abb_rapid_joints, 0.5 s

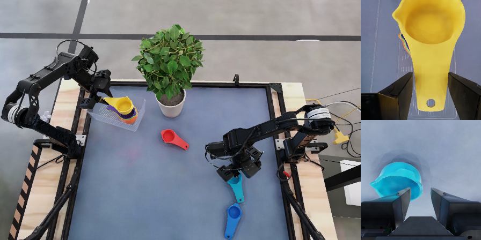R joints 4 98 50 -55 -21 -124, -78 -249 37, -35 -24 -90, 58 -81 -1, 30. L joints 71 84 59 -64 27 87, 206 312 128, -13 -45 -88, -96 27 0, 34. Camera -314 1 1035, 43 0 -90, 2 -100 1
T_ROB_R: MoveAbsJ [4.3,98.1,50.3,-55.2,-21.3,-123.9], vmax, fine, tool0;
T_ROB_R: g_MoveTo 29.6;
T_ROB_L: MoveAbsJ [71.5,83.9,58.6,-64.0,26.7,87.3], vmax, fine, tool0;
T_ROB_L: g_MoveTo 34.3;

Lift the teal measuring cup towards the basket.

T_ROB_R: MoveAbsJ [4.5,98.7,49.4,-53.8,-21.6,-123.2], vmax, fine, tool0;
T_ROB_R: g_MoveTo 0.0;
T_ROB_L: MoveAbsJ [71.6,87.3,49.9,-52.0,26.8,87.8], vmax, fine, tool0;
T_ROB_L: g_MoveTo 0.0;
